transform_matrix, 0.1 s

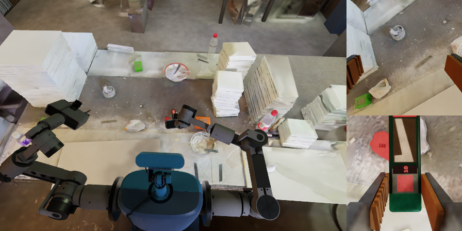R 470 -45 93, 52 10 -85, 18 -98 0, 26. L 370 403 371, 77 0 -64, -35 -84 -41, 68. Camera -103 -46 1084, 53 2 -85, 4 -100 1
right matrix: 0.832 0.180 0.524 0.470 0.152 -0.984 0.097 -0.045 0.533 -0.001 -0.846 0.093; gripper: 0.026
left matrix: 0.542 -0.345 0.766 0.370 -0.537 -0.843 0.000 0.403 0.646 -0.411 -0.643 0.371; gripper: 0.068

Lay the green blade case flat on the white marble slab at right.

right matrix: 0.814 0.206 0.543 0.465 0.170 -0.979 0.117 -0.050 0.555 -0.003 -0.832 0.105; gripper: 0.000
left matrix: 0.542 -0.345 0.766 0.370 -0.537 -0.843 0.000 0.403 0.646 -0.412 -0.643 0.371
